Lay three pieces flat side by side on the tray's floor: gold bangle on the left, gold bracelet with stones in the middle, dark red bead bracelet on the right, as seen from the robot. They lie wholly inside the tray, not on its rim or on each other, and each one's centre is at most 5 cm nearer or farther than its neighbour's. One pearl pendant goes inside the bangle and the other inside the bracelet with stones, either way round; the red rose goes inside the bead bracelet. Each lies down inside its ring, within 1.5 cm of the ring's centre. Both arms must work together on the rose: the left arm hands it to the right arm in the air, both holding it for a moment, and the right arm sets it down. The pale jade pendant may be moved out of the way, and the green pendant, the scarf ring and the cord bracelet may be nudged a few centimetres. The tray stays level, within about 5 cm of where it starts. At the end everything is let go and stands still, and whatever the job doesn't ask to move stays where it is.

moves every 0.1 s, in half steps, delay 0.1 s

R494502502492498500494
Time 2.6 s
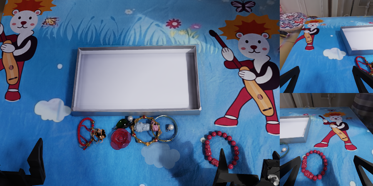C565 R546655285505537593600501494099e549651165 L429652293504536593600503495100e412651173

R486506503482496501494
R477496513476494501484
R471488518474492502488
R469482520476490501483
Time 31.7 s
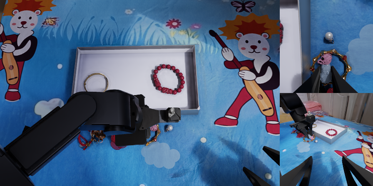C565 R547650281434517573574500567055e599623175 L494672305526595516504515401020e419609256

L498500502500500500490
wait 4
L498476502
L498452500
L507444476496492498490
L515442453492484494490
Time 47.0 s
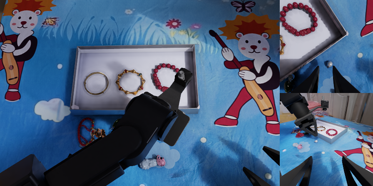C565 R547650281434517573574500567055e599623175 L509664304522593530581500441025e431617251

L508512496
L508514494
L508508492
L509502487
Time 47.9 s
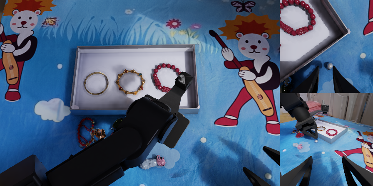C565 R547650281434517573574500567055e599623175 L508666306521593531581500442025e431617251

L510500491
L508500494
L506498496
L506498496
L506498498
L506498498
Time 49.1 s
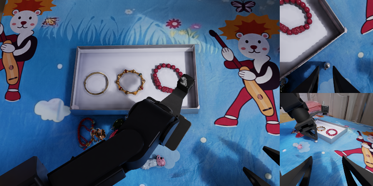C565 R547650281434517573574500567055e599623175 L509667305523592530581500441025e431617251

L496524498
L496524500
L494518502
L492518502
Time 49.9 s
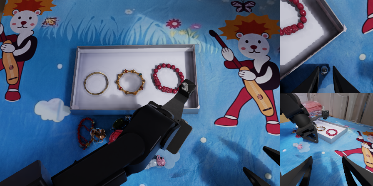C565 R547650281434517573574500567055e599623175 L510672304524592530580499440025e432618250

L492508504
L492506502
L494506502
L494506502
L494506502
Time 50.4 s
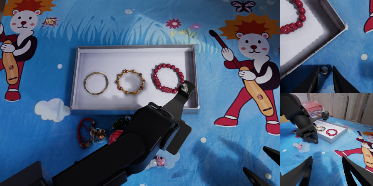C565 R547650281434517573574500567055e599623175 L510672304523592530580499440025e432619250

L496504502
hold
hold
hold
L498500502500498502483
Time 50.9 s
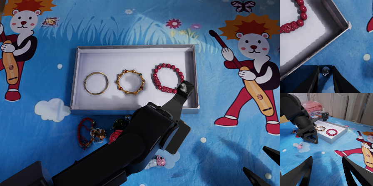C565 R547650281434517573574500567055e599623175 L509673304523593530580499441025e433619250

L498500500500498502483
L504500498500502500493
hold
hold
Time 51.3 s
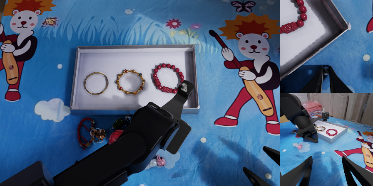C565 R547650281434517573574500567055e599623175 L510673304523593530581500441012e433619250

hold
L498502500500500500504
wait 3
L498478500
L496456500
L500428506
L503410514506500496500
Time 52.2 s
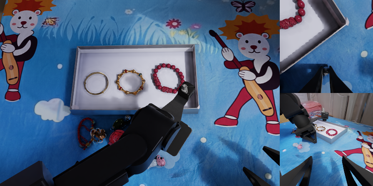C565 R547650281434517573574500567055e599623175 L510670301521594526581499441012e432618251

L474410540508492498500
L449420553506488498500
L430448562504484498500
L428468562504482500500
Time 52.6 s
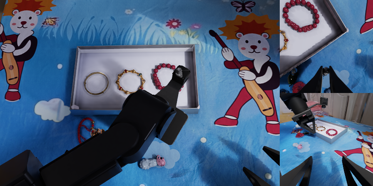C565 R547650281434517573574500567055e599623175 L502659308519594528585499447012e428614253

L435480554502482500500
L435482554502482500500
L425482560502480500500e465468516
L421482561500478500500e465466518
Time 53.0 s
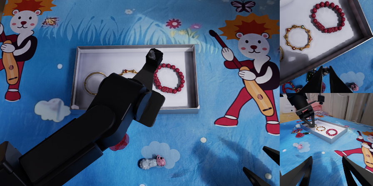C565 R547650281434517573574500567055e599623175 L492659314517594528590496456012e423612254

L420478565504480506500
L429484558502482502500
L431484554500482500500
L423482559502480502500
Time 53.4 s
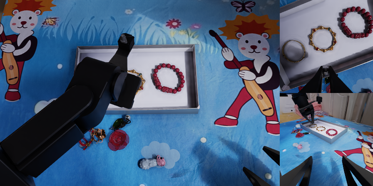C565 R547650281434517573574500567055e599623175 L480659323511595529594499467012e418608256

L422482563502478500500
L427486556500480500500
L443506545502486500500
L460522532502490500500
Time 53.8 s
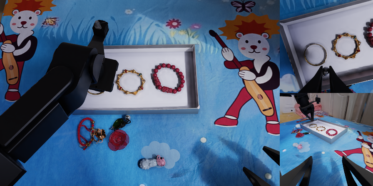C565 R547650281434517573574500567055e599623175 L468660332508595530597500476012e417606257

L469530520500492500500
L485526513
L496522506
L508522500
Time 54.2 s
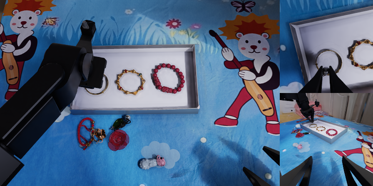C565 R547650281434517573574500567055e599623175 L462666335505595531598501480012e417606257

L512518497
L508514500
L504508502
L506508502
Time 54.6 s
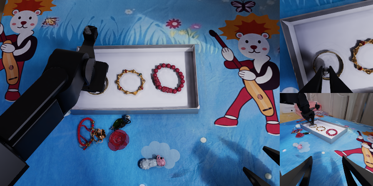C565 R547650281434517573574500567055e599623175 L463670334505595530598501480012e419607257

L508508502
L510510499
L508506500
L506502502
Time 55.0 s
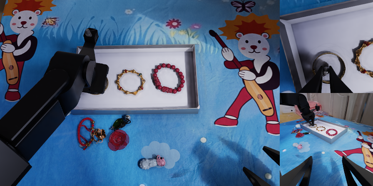C565 R547650281434517573574500567055e599623175 L463672334505595530598501480012e419607257

L508496502
L506496502500498498514
L508496502500498498511
L508496502500500498506
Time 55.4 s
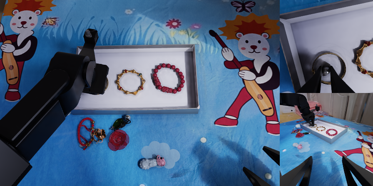C565 R547650281434517573574500567055e599623175 L463672334505595530598501481022e420607257

L508496502
L506496502
L504496502
L500496502
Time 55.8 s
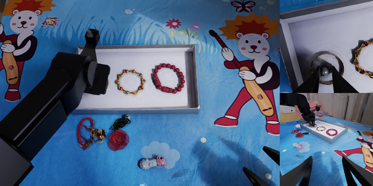C565 R547650281434517573574500567055e599623175 L464672334506595530598500480022e420607257

L498496502
L498496502
L498496504
L498496502
L498500500
L498472502
L498444502
L516416491506500498500
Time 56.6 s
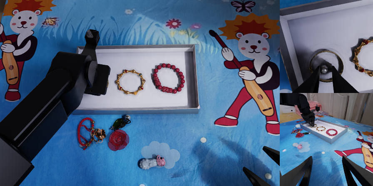C565 R547650281434517573574500567055e599623175 L465670332506596527598499481022e419607257

L517402483510496499500
L534430466514498499500
L549466449514498497500
L552498431508498498500
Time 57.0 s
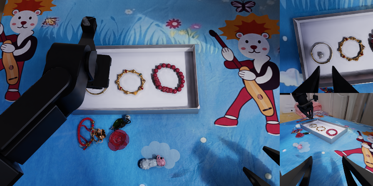C565 R547650281434517573574500567055e599623175 L469654328505594535599499489022e416608256

L533514446
L535506450504502502500
L537496448508494502500
L556498431508498498500
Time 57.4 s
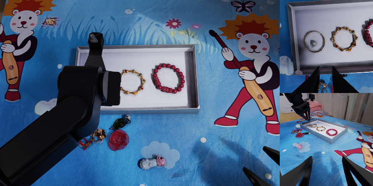C565 R547650281434517573574500567055e599623175 L473655319501593538600500496022e416612253

L549508445e514508497
L547514453504502498500e518506499
L532512464508496504500
L544512461506500500500
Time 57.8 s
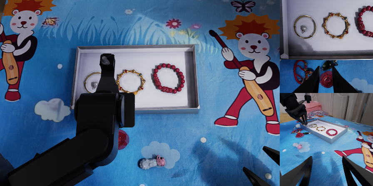C565 R547650281434517573574500567055e599623175 L479657310500591541600500501022e419615251

L544520459502502500500
L525528477
L512524497
L504524502
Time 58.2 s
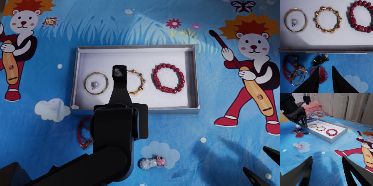C565 R547650281434517573574500567055e599623175 L485660307501590543600500499022e423617250

L500526500
L500526498e504502498
L502524498e504502500
L500518504
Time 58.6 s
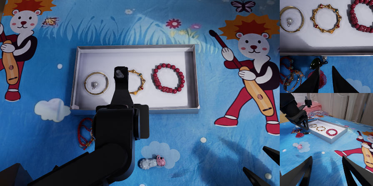C565 R547650281434517573574500567055e599623175 L485664308501591542600499500022e424618250

L500518504
L504514498
L504510494
L504510494
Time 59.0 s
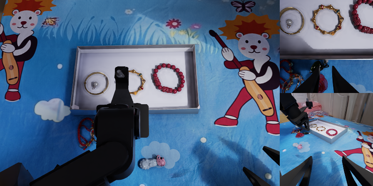C565 R547650281434517573574500567055e599623175 L485665309500590543600500499022e424618250

L504510494
L502508494
L502506494
L502504498
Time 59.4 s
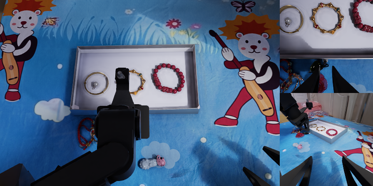C565 R547650281434517573574500567055e599623175 L485666308500591542600500500022e424619249

hold
hold
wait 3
L498510504
L496520506
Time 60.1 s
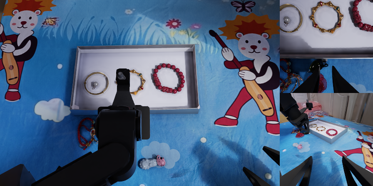C565 R547650281434517573574500567055e599623175 L485666308500590543600500499022e425619249

L496522504
L498518504
L500512506
L500512506
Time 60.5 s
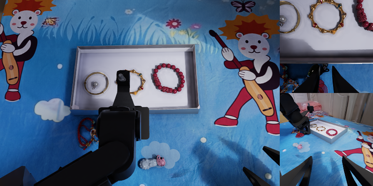C565 R547650281434517573574500567055e599623175 L485670309500591542600500499022e425620248

L498514506
L498516504
L498512504
L500506502
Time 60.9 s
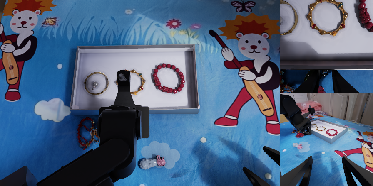C565 R547650281434517573574500567055e599623175 L485673311500591542600500499022e426621248

hold
hold
hold
L498502500500500500486
L498502500500500500486
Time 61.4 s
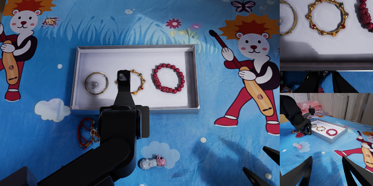C565 R547650281434517573574500567055e599623175 L485673311500591542600500499013e427621248

L496502498500498500495
L496502498
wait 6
L500480496
L502460492
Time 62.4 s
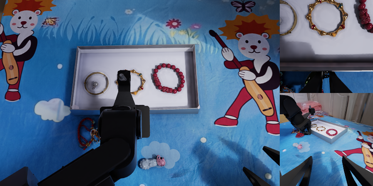C565 R547650281434517573574500567055e599623175 L485673310500591541600500501011e426620248

L504432502
L503408516508506500500
L503404556512510499500
L505418580512512499500
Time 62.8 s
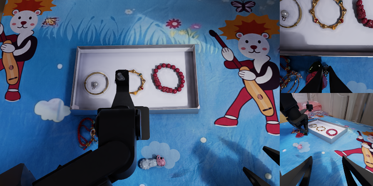C565 R547650281434517573574500567055e599623175 L486663309501592540600500498011e425617251

L498444568506506500500
L492468575504504502500
L499478584504508500500
L499478592504506500500
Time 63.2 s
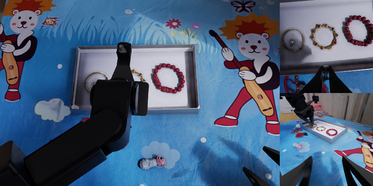C565 R547650281434517573574500567055e599623175 L485660322504591540599500490011e426610255

L500474568
L499496554502500502500
L505518548502506500500
L501520544
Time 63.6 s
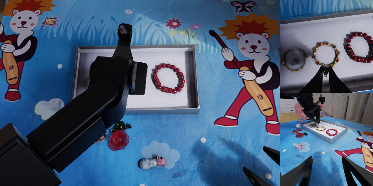C565 R547650281434517573574500567055e599623175 L486663331507591541599500485011e430607258

L496512532
L499504524
L507502516
L511500511
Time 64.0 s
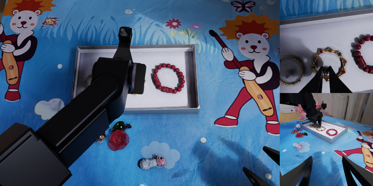C565 R547650281434517573574500567055e599623175 L484669334505591541599501486011e434606258

L509498510
L509496510
L508498508
L510500507
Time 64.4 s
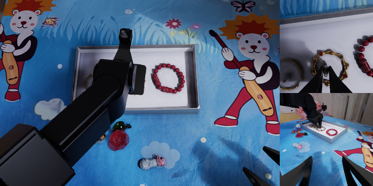C565 R547650281434517573574500567055e599623175 L484671335505591541599501487011e436606258

L510502505
L510500503
L508496504
L508496504
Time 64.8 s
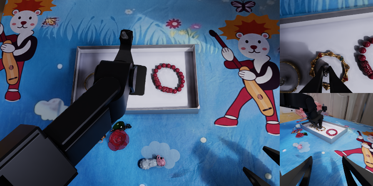C565 R547650281434517573574500567055e599623175 L484672335505591542599500486011e437606258

L508496502500502500513
L508496502500502500513
L508496502500502500509
L510494501
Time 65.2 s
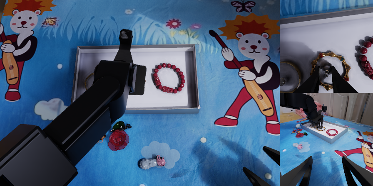C565 R547650281434517573574500567055e599623175 L484672336505591542599500487022e437606258

L510494501
L510494501
L510494501
L510494501
L510494501
L510494501
L510494501
L510494501
L510494501
L510494501
R472498494500498500500 L510470501
R445496487502494500500 L510444501
R419490479504488504500 L510428499502500498500
R410494475500486504500 L502420498504498500500
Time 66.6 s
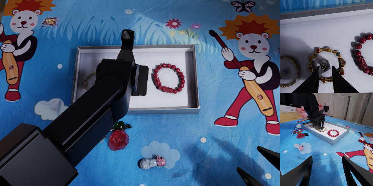C565 R539649280432516572573499569055e597625175 L486668332506593537599499488023e435606258

R416494477500488502500 L494420496504498502500
R445492483502492502500 L500436506
R445492483502492504500 L504450494502498500512
R437498482502490502500 L494462470494488500512
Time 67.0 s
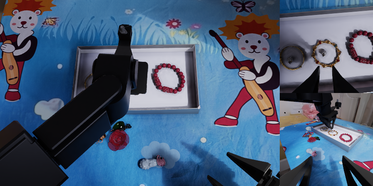C565 R528648277429516568569499572055e593629176 L485661328503594533600499494028e432606258

R416494477502488504500 L494466462494488500507
R439492484500492502500 L497476476
R449488485502492502500 L496486464494494500509
R449492487502492502500 L487488443486486501509
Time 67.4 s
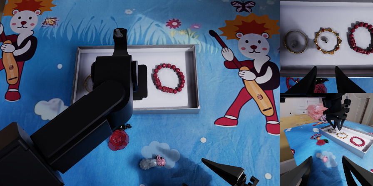C565 R516648274425515564565499576055e589632177 L484658320500597525600499504038e430606258

R449494487502492502500 L491486456492490500505
R467492492 L493488454492490498509e477482509
R492494498 L490486440486486499509e475474512
R498496500 L486476463494494504505
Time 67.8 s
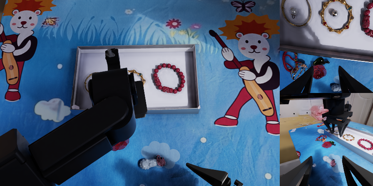C565 R510648272422514562562500578055e587634177 L483661307499599512599499516048e427607258

R498496500 L493478480500494498508
R498496500 L495490476498490496507
L490502473496492498500e484484507
L490510473496496500500e484484507
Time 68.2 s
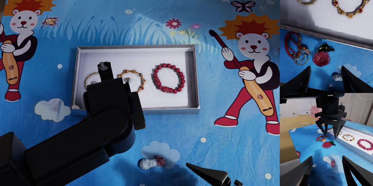C565 R510647272422514562562500578055e587634177 L482662297501600503597498526057e425606258

L486502499504502504500
L497498512
L497502510
L496510504e498492504
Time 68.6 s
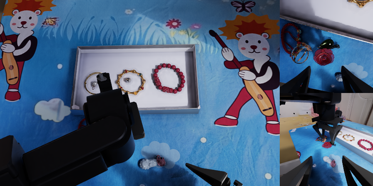C565 R510647272422514561562500578055e587634177 L481664296499600505597500525057e424606258

L496510504e498490506
L489500515504500504500
L491500517
L493500514
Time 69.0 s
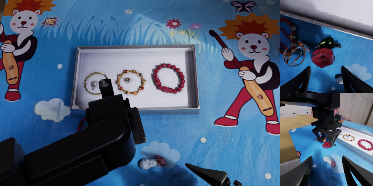C565 R510647272422514561562499578055e587634177 L481667296500600503597499525057e424607258

L497496510
L496494508
L496494506
L496494508
L498494506
L498494506
L500494504
L500494504
L500496504
hold
hold
L500496502
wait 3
L496510502
L496518502
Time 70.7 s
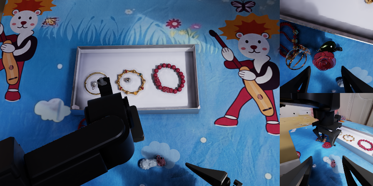C565 R510647272422514561562499578055e587634177 L481667297500600505597499525057e424607257

L494524496
L493530490
L497532486
L497530486
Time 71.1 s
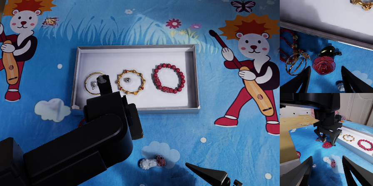C565 R510647272422514561562499578055e587634177 L480669298500600506597499525057e424608257

L497528490
L499530490
L499528486
L505522484
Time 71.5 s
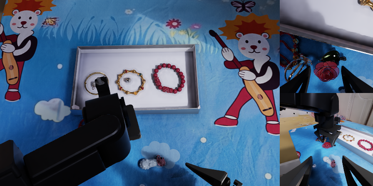C565 R510647272422514561562499578055e587634177 L478672299499600506597499526057e424609256

L507516486
L507514486
L507514486
L507514486
L507514486
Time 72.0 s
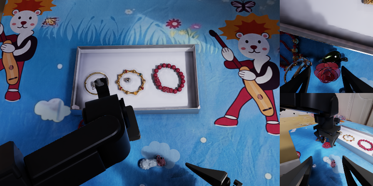C565 R510647272422514561562499578055e587634177 L479672299499600506597499526057e424610256

L505514486
L501514488
L499512490
L500506496
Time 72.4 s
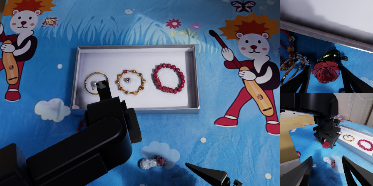C565 R510647272422514561562499578055e587634177 L479673298500600505597499526057e424610255

L500506496
L500504496
L500504496500500502495
L500504496500500502495
L502504496498500500495
